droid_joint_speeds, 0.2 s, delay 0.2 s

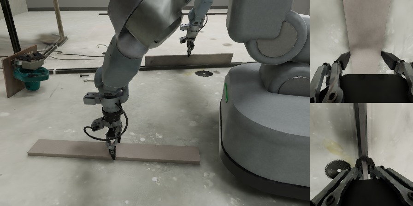R joints -19 27 -96 20 81 -2 -34, 248 -856 108, 11 -27 -96, 32 -90 29, 11. L joints 15 -62 66 -63 -129 25 -46, 418 160 10, 0 0 -100, 15 -99 0, 83. Camera 124 785 576, 20 -86 -47, -97 -22 0

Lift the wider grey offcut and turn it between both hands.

[0.08, -0.09, -0.01, 0.21, -0.04, -0.01, 0.13, 0.57, -0.13, 0.24, -0.06, -0.48, -0.17, -0.04, -0.32, 0.39]
